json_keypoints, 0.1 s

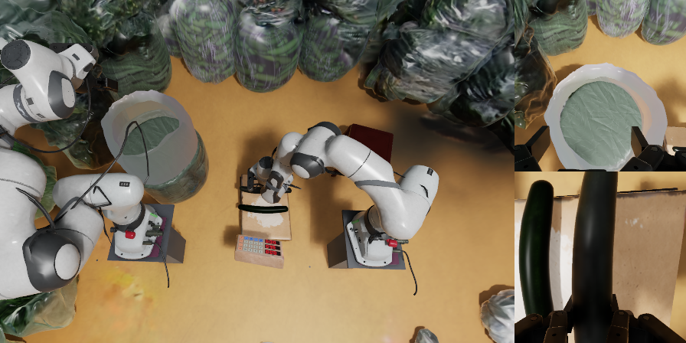R 285 -51 185, 0 -1 -100, 100 2 0, 39. L 354 532 907, 50 -1 -87, 1 -100 2, 88. Camera -299 -1 1665, 43 0 -90, 3 -100 2
{"right": {"points": [284.2, -49.4, 304.6, 255.5, -51.3, 184.4, 314.1, -50.4, 184.7]}, "left": {"points": [294.8, 533.7, 1011.7, 354.8, 477.8, 908.6, 353.8, 586.2, 906.3]}}

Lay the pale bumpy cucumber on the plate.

{"right": {"points": [285.3, -49.9, 297.6, 274.9, -50.7, 177.6, 295.1, -50.5, 177.6]}}
